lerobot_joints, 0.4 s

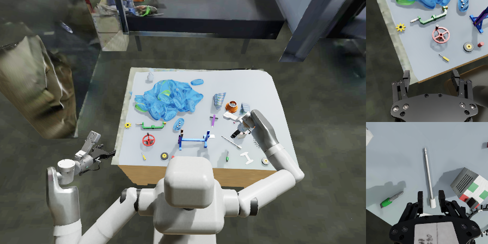R joints 68 59 -69 -90 17 67 62, 466 -304 116, 15 12 -98, 74 -67 3, 25. L joints 75 43 -102 -129 -58 58 -56, 255 412 322, 68 -25 -68, -35 -94 0, 70. Camera -122 19 1243, 51 1 -86, 3 -100 1
{"right_j1.pos": 67.5, "right_j2.pos": 59.3, "right_j3.pos": -69.5, "right_j4.pos": -89.9, "right_j5.pos": 16.8, "right_j6.pos": 67.4, "right_j7.pos": 61.8, "right_grip.pos": 36, "left_j1.pos": 75.2, "left_j2.pos": 43.3, "left_j3.pos": -101.8, "left_j4.pos": -129.4, "left_j5.pos": -57.6, "left_j6.pos": 57.9, "left_j7.pos": -56.0, "left_grip.pos": 100}

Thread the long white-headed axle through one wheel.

{"right_j1.pos": 73.3, "right_j2.pos": 52.0, "right_j3.pos": -79.9, "right_j4.pos": -81.5, "right_j5.pos": 10.9, "right_j6.pos": 65.7, "right_j7.pos": 68.4, "right_grip.pos": 35, "left_j1.pos": 75.2, "left_j2.pos": 43.3, "left_j3.pos": -101.8, "left_j4.pos": -129.4, "left_j5.pos": -57.6, "left_j6.pos": 57.9, "left_j7.pos": -56.0, "left_grip.pos": 100}
